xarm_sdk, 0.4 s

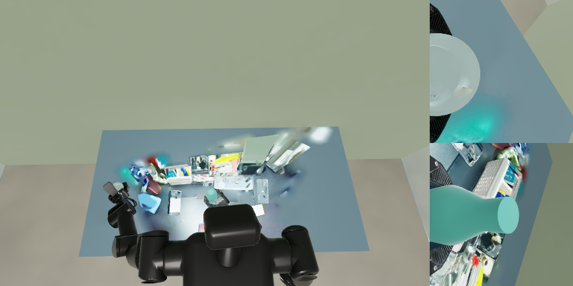R 308 58 128, 70 47 -54, 57 -82 2, 64. L 365 644 31, 49 46 -74, 69 -73 0, 85. Camera 39 38 1516, 39 -1 -92, -2 -100 0
right.set_servo_cartesian([307.6, 58.3, 127.7, 177.9, -57.1, 36.2])
right.set_gripper_position(527)
left.set_servo_cartesian([365.4, 644.5, 31.5, -180.0, -42.1, 43.5])
left.set_gripper_position(700)

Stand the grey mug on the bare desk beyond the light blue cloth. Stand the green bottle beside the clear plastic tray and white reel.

right.set_servo_cartesian([305.6, 62.8, 127.7, 178.6, -57.0, 35.9])
right.set_gripper_position(193)
left.set_servo_cartesian([365.9, 644.2, 31.5, -179.9, -42.1, 43.3])
left.set_gripper_position(357)
